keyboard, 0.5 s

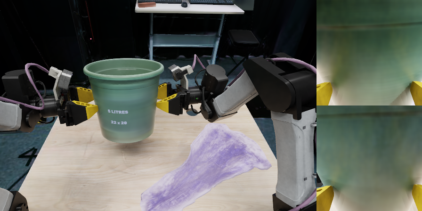R 5 381 498, -97 -3 -23, -23 27 93, 85. L -175 364 456, 97 4 25, 25 -24 -94, 85. Camera 563, 2 63 77, 100 -2 0

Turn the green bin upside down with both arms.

R> d1 r6 s1 k17 q1 l4 x7 L> d1 r8 s1 k15 q1 l5 x5
